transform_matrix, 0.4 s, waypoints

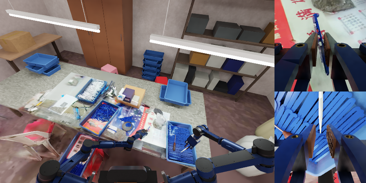R 317 -541 127, -7 12 -99, -87 -49 0, 17. L 518 -172 43, 56 -52 -64, -68 -73 0, 9. Camera -105 -18 1298, 71 -3 -71, -1 -100 3
right matrix: 0.483 -0.873 -0.068 0.317 -0.865 -0.488 0.116 -0.541 -0.135 0.003 -0.991 0.127; gripper: 0.017
left matrix: 0.468 -0.682 0.562 0.518 -0.437 -0.731 -0.524 -0.172 0.768 -0.001 -0.640 0.043; gripper: 0.009

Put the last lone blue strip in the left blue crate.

right matrix: 0.484 -0.873 -0.067 0.317 -0.865 -0.489 0.117 -0.541 -0.135 0.002 -0.991 0.127
left matrix: 0.466 -0.682 0.563 0.519 -0.437 -0.731 -0.525 -0.173 0.770 -0.001 -0.639 0.084; gripper: 0.004
